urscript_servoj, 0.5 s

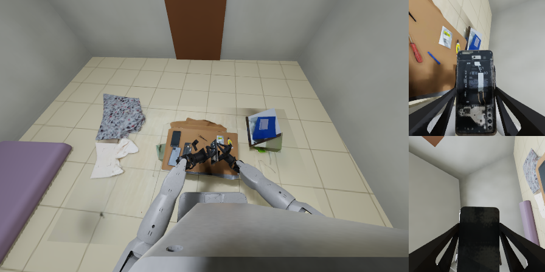R joints -1 -29 45 78 -118 -31 46, 450 -8 250, 55 76 35, -9 47 -88, 74. L joints -19 16 -16 -111 86 43 -17, 408 14 266, 46 -76 -45, 9 -47 88, 74. Torso joints -563. Base. Camera 160 61 957, 47 0 -88, 0 -100 0
servoj([-0.0149, -0.4979, 0.7856, 1.3685, -2.0656, -0.5433, 0.8029]) # right
rq_move(45) # right
servoj([-0.3300, 0.2821, -0.2731, -1.9379, 1.4971, 0.7446, -0.2899]) # left
rq_move(46) # left
set_torso([-0.563])
set_base([0.000, 0.000, 0.0000])

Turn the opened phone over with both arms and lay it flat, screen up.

servoj([-0.0077, -0.6752, 0.7607, 1.6883, -1.9978, -0.3480, 0.1977]) # right
rq_move(159) # right
servoj([-0.3325, 0.3143, -0.2999, -1.6869, 1.6760, 0.7212, 0.2979]) # left
rq_move(160) # left
set_base([0.000, 0.000, -0.0003])
